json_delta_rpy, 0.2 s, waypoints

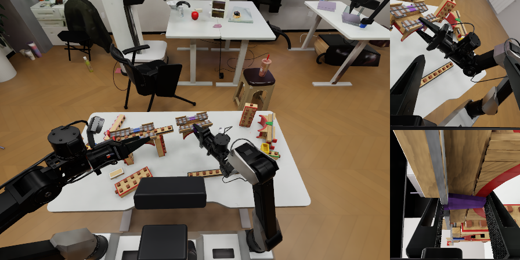R 434 -82 165, 82 57 -2, -2 1 -100, 38. L 231 93 370, 62 -76 -19, -52 -58 63, 83. Camera -86 -54 804, 62 -4 -78, -4 -100 1

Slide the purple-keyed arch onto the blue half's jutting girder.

{"right": {"position": {"x": 2.5, "y": 11.9, "z": -2.0}, "rotation": {"roll": 0.0, "pitch": -0.9, "yaw": -0.1}, "grip": 0.00}, "left": {"position": {"x": -0.9, "y": 0.7, "z": 0.4}, "rotation": {"roll": 0.5, "pitch": 0.4, "yaw": 0.0}, "grip": 0.89}}
